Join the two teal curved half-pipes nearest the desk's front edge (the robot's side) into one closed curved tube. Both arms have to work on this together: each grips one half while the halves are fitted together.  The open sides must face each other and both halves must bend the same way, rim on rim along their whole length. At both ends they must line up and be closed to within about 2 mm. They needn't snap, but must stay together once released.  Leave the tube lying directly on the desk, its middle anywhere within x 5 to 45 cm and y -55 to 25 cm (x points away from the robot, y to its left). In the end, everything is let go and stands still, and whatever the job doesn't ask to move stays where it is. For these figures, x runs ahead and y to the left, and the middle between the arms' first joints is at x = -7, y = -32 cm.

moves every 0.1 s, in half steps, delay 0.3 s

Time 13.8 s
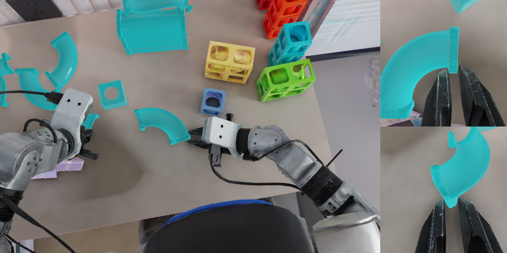C579 R495676282413547515514494599012e565641243 L445669283512594531595498470008e427614232

L503482503
L503484503
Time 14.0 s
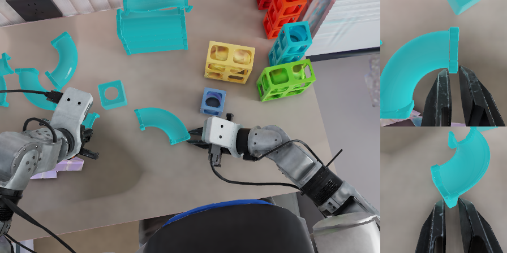C579 R495676282413547515514494599012e565641243 L445668284512594531595498469008e427614232

L501486502
L499490502e496482501
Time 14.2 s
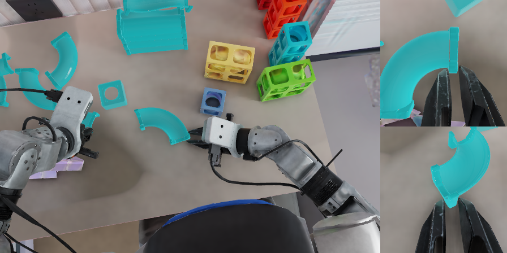C579 R495676282413547515514494599012e565641243 L446667284512594531595498469008e427614233

L499492502e496484499
hold
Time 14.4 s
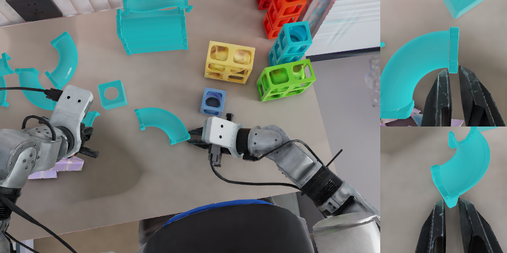C579 R495676282413547515514494599012e565641243 L446666284512594531595498469008e426613233

L504500499
L504498501
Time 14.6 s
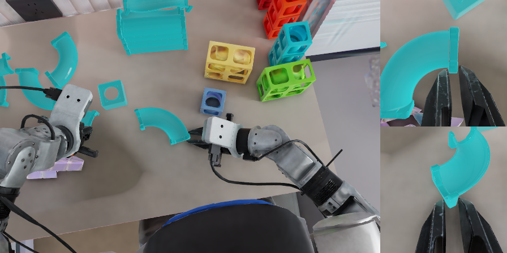C579 R495676282413547515514494599012e565641243 L446666284511594531595499469008e426612233

hold
hold
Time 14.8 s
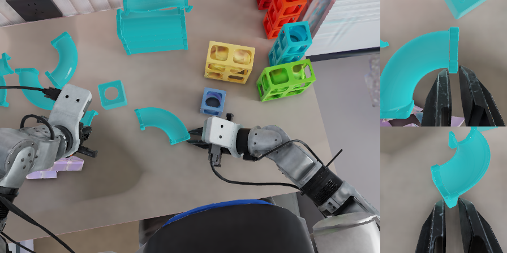C579 R495676282413547515514494599012e565641243 L446666284511594531595499469008e426611233

hold
hold
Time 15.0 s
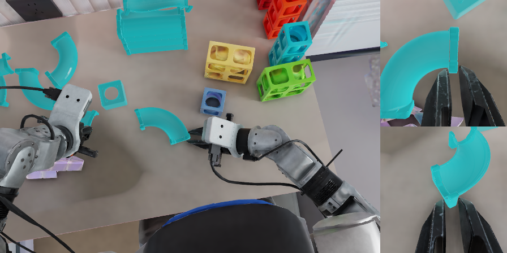C579 R495676282413547515514494599012e565641243 L446666284512594531595498469008e426611233

hold
L511496499500508500492
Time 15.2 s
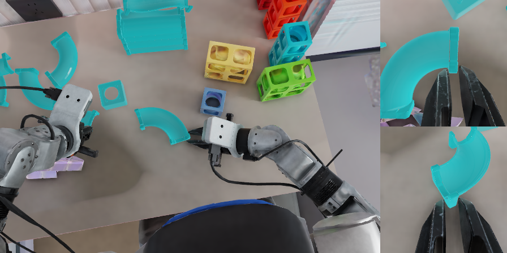C579 R495676282413547515514494599012e565641243 L446666284512594531595498469008e426611233

L521492498500516500492
L531492495499520502492
L530494492499522502492
L533496493499522502492
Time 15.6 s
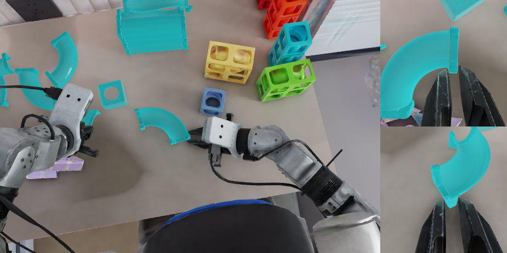C579 R495676282413547515514494599012e565641243 L448664284514594531594497466008e426611233

L531494493499522502492
L531496493499522502492
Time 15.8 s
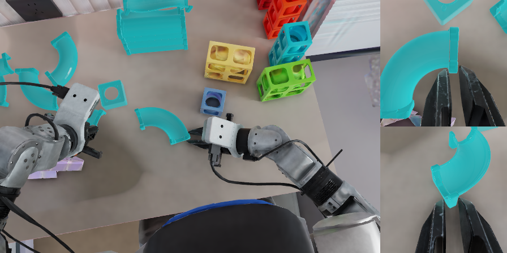C579 R495676282413547515514494599012e565641243 L450664284516594531592497462008e426611234

L531496493498522501492
L533496493499524502492e503488518
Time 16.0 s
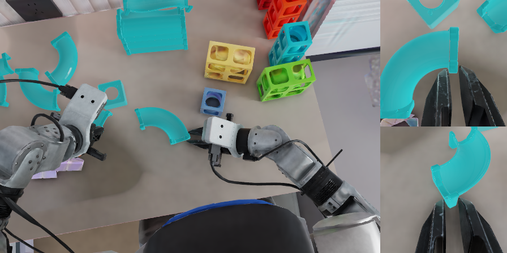C579 R495676282413547515514494599012e565641243 L453663284518594530590497456008e426611235

L531496495499524504492e503484518
L530500490497522503492
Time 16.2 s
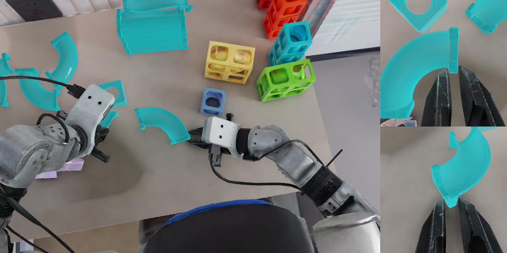C579 R495676282413547515514494599012e565641243 L457662283520594529586497449008e427611236

L534502490496522501492
L534502490498522501492
